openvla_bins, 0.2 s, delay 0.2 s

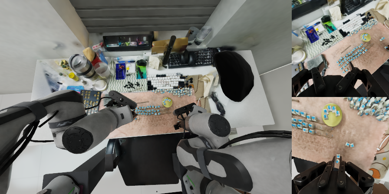R 218 167 673, -4 22 98, 94 -33 11, 19. L -104 55 591, 18 -14 97, 86 51 -8, 88. Camera 714, 4 -21 -98

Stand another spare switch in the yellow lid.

128 128 128 128 128 128 54 128 128 128 128 128 128 255
